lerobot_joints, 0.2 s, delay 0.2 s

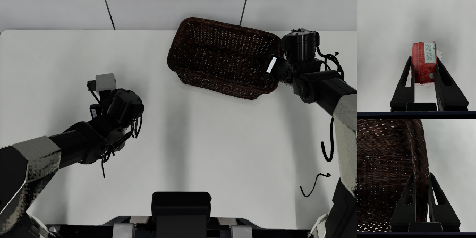R joints 11 114 -78 12 -6 29, 467 -254 87, 67 3 -74, -24 -94 -26, 16. L joints -38 103 -52 -3 38 -34, 364 178 84, 78 16 -60, 19 -98 -2, 24. Camera 1 -8 817, 39 2 -92, 2 -100 -2
{"right_j1.pos": 11.3, "right_j2.pos": 114.1, "right_j3.pos": -77.8, "right_j4.pos": 11.6, "right_j5.pos": -5.5, "right_j6.pos": 28.8, "right_grip.pos": 16, "left_j1.pos": -37.9, "left_j2.pos": 102.9, "left_j3.pos": -52.3, "left_j4.pos": -2.9, "left_j5.pos": 38.1, "left_j6.pos": -33.5, "left_grip.pos": 25}

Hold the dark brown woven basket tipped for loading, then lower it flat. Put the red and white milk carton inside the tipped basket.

{"right_j1.pos": 15.7, "right_j2.pos": 117.1, "right_j3.pos": -95.5, "right_j4.pos": 30.1, "right_j5.pos": -13.7, "right_j6.pos": 27.6, "right_grip.pos": 0, "left_j1.pos": -35.1, "left_j2.pos": 97.7, "left_j3.pos": -65.1, "left_j4.pos": 6.7, "left_j5.pos": 28.3, "left_j6.pos": -24.9, "left_grip.pos": 13}
